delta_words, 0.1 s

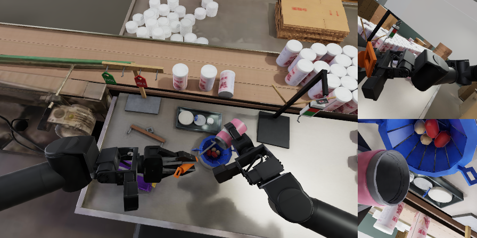R 192 675 267, -19 58 79, -47 -76 44, 63. L 29 527 119, 99 15 5, -8 77 -64, 18. Camera 785, 0 90 43, 100 0 0

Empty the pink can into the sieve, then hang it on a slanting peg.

R right 1 up 3 away 2 tipnear 8 tipleft 10 close 41 L right 9 down 19 tipaway 2 tipright 2 close 18
